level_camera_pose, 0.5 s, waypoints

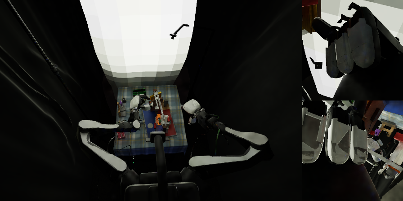R 251 1037 517, -46 89 -7, 37 12 -92, 83, tips 37 130 72, 41 20 87, 26 79 3, 39 82 -12, 57 74 -22. L 4 1004 603, 89 11 43, -44 -1 90, 26, tips 23 -98 80, 24 -51 84, 19 -76 14, 35 -76 4, 52 -75 -7. Camera 1162, 1 85 52, 100 -1 0
R563759379454589493537512408083t500500500i500500500m500500500r500500500l500500500 L501751401589511543456499590026t500500500i500500500m500500500r500500500l500500500

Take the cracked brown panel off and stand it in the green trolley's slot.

R563759379454589493537512408088 L505753399588500548452500588019t500502500
